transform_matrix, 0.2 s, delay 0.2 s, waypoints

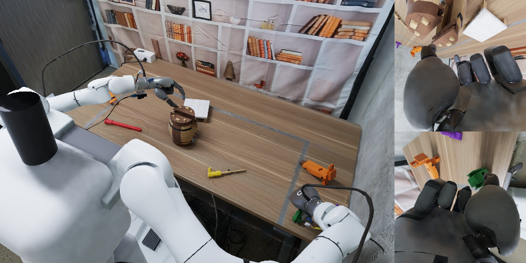R 326 -588 79, 28 -42 -86, -83 -56 0, 45, tips -65 -137 233, -63 -195 232, -28 -136 138, -7 -141 132, 7 -152 120. L 515 43 208, 1 -54 -84, 100 2 0, 52, tips -71 136 222, -71 200 222, -32 148 126, -15 158 120, 5 162 111. Camera -231 -439 965, 60 31 -73, 46 -89 0
right matrix: 0.485 -0.828 0.282 0.326 -0.714 -0.561 -0.419 -0.588 0.505 0.002 -0.863 0.079; gripper: 0.045; thumb: -0.065 -0.137 0.233; index: -0.063 -0.195 0.232; middle: -0.028 -0.136 0.138; ring: -0.007 -0.141 0.132; little: 0.007 -0.152 0.120
left matrix: -0.019 1.000 0.013 0.515 0.842 0.023 -0.539 0.043 -0.539 0.000 -0.842 0.208; gripper: 0.052; thumb: -0.071 0.136 0.222; index: -0.071 0.200 0.222; middle: -0.032 0.148 0.126; ring: -0.015 0.158 0.120; little: 0.005 0.162 0.111

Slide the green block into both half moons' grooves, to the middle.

right matrix: 0.484 -0.828 0.284 0.329 -0.714 -0.561 -0.418 -0.591 0.506 -0.001 -0.863 0.074; gripper: 0.000; thumb: -0.058 -0.150 0.230; index: -0.058 -0.181 0.230
left matrix: -0.020 1.000 0.011 0.515 0.842 0.022 -0.539 0.043 -0.539 -0.002 -0.842 0.208; gripper: 0.055; index: -0.070 0.199 0.222
